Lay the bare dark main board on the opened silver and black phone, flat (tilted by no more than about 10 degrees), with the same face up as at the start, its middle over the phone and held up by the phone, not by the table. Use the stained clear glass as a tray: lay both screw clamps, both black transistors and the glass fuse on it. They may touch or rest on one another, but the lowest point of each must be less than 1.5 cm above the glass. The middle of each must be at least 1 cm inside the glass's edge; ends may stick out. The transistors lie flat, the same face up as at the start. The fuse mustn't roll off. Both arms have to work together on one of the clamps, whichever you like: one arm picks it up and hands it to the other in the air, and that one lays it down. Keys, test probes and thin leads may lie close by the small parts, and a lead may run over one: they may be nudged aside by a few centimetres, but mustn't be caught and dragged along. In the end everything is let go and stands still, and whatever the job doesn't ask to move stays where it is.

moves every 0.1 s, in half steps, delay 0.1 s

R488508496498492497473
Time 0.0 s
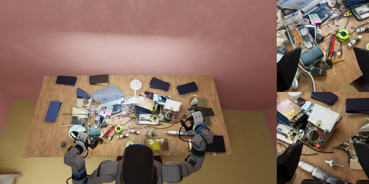C564 R576732318471563572594507532082e577726255 L442732293537559572590496457082e437729232

R478514493497482492473
R454528486494464485485
R433538481491450480500
R418548476487438475500e514486481
R411550474486434473500e517478486
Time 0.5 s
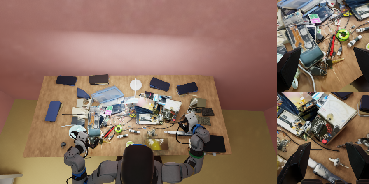C564 R569737316463569562586501551056e577726254 L442732293537559572590496457082e437729232

R407552472486432473500
R407554472487432475500
R412554471486432473500
R415556472486432473500
R418558469487432470500
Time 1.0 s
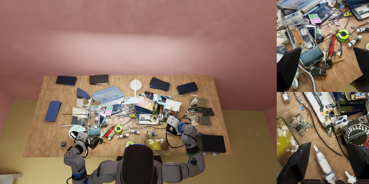C564 R549749310454583532549494587056e579722256 L442732293537559572590496457082e437729232

R420560468485432471500e490478560
R428562470485436471500e484480565
R434568468483440473500
R455564473485452479500
R477554484491464480500
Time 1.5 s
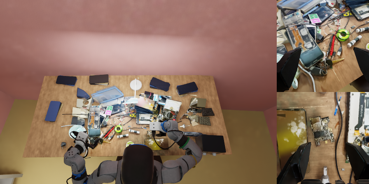C564 R532761304464593502500498600056e576719268 L442732293537559572590496457082e437729232

R495530493495482489500
R497512499499492496500
R501500504
R499498506
R499496506
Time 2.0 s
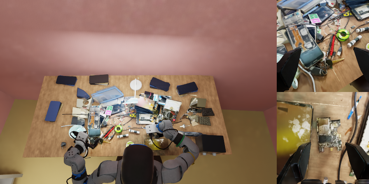C564 R531767302470595495489502599056e573720272 L442732293537559572590496457082e437729232

R499496506
R499496506
R499496506
R498496504
R498496504
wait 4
R497506499500496500500
R493510500500490500500
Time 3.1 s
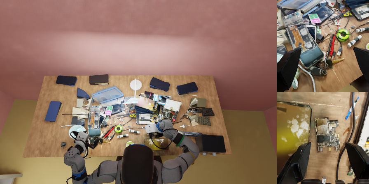C564 R530766303470595495488501599056e573720272 L442732293537559572590496457082e437729232

R490512500500488500500
R495516496499490498500
R499520496
R502516499e501492504
R502516499e502492503
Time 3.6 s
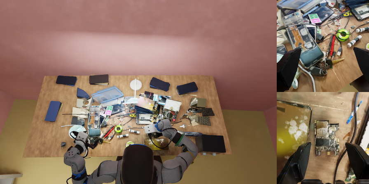C564 R529768303470595494483500598056e572720273 L442732293537559572590496457082e437729232

R500518493
R500516493
R500516493
R500520493
R500518493
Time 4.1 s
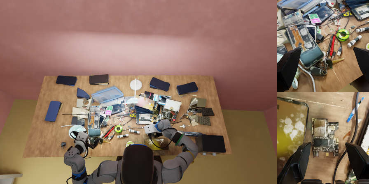C564 R529771304471596495482500598056e572720273 L442732293537559572590496457082e437729232

R500514493
R500512493
R500512493
R501512494
R501512494
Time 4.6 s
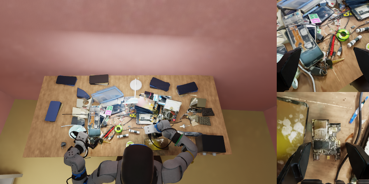C564 R529772304470595494482500598056e571721273 L442732293537559572590496457082e437729232

R500500500500500500500
hold
hold
hold
R499502498500500500460
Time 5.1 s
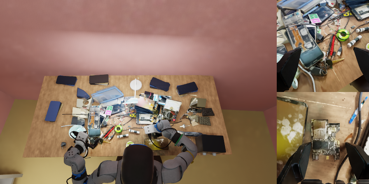C564 R529772304470595495482500598056e571721273 L442732293537559572590496457082e437729232

R499502498500500500460
R499502498500500500460
R501502497500498500460
R501502497500498500460
R501490497
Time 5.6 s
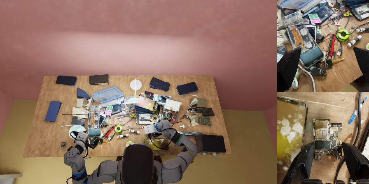C564 R529772304470595495482500598045e572720273 L442732293537559572590496457082e437729232

R502482499
R500454500
R498428501
R498444501
R497472499
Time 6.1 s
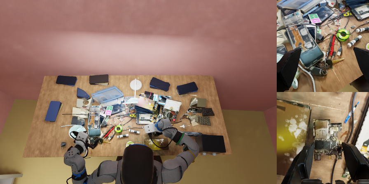C564 R529765304471596495481499598045e573718274 L442732293537559572590496457082e437729232

R498492501
R499494503
R501496504
R501496504
R499496503
hold
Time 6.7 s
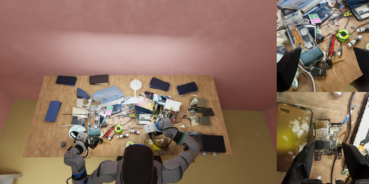C564 R529763304470595495481500598045e573717275 L442732293537559572590496457082e437729232

hold
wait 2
R495490518498508501490
R489480534497516499490
R479484565497528499490
R473496584497536499490
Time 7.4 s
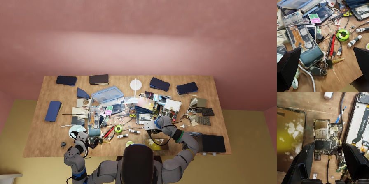C564 R527760308470595497487499599045e570716278 L442732293537559572590496457082e437729232

R475512588496536498490
R484524582495532496490e439490542
R495542557497520495490e455496526
R501556533498510497490
R504550512
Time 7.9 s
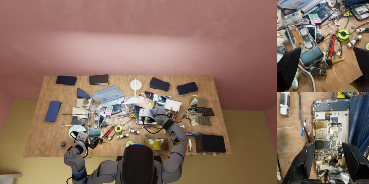C564 R521763325470595501508501600045e558715287 L442732293537559572590496457082e437729232

R502536506
R503520501
R500512500
R499506498501498497514
R501506497501498497508
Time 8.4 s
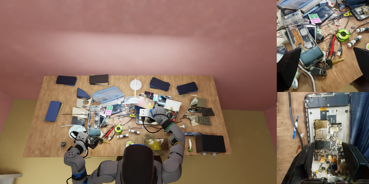C564 R522768326470595501509502600045e556717287 L442732293537559572590496457082e437729232

R499504498502498499506
R499504498
hold
hold
hold
